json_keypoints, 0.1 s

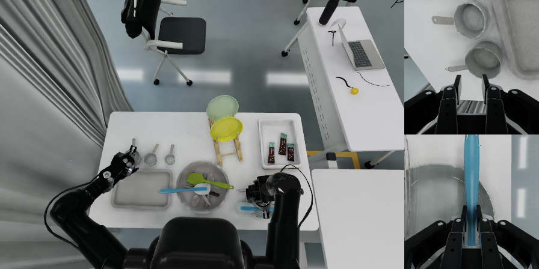R 234 -320 43, -16 -34 -93, -99 2 16, 16. L 443 358 166, 45 14 -88, -85 37 -37, 30. Camera 75 -9 1268, 41 2 -91, 4 -100 -1
{"right": {"points": [252.8, -279.2, 154.4, 251.7, -320.2, 40.2, 215.8, -319.6, 46.1]}, "left": {"points": [388.6, 341.4, 271.9, 421.2, 367.5, 156.6, 464.0, 348.8, 175.5]}}

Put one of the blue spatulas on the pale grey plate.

{"right": {"points": [250.8, -279.0, 153.3, 256.4, -320.6, 38.0, 206.4, -320.1, 46.6]}, "left": {"points": [388.5, 341.1, 271.9, 421.3, 367.2, 156.7, 463.7, 348.7, 175.4]}}
